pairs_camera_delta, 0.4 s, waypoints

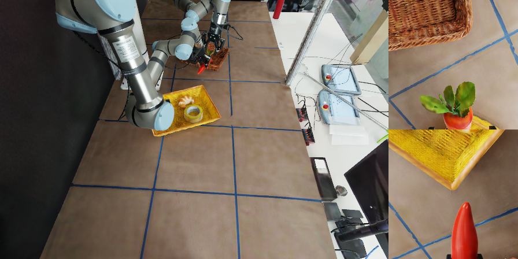R 59 -396 1290, 28 37 89, -82 -38 42, 30. L 97 -467 1278, -19 76 62, 83 46 -31, 65. Camera 1004, -1 -58 -82

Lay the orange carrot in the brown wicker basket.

R: position x=+0 y=+0 z=+0 grip=-30 | L: position x=-11 y=+36 z=+30 rotation rx=-0.3 ry=+0.3 rz=+0.0 grip=-40
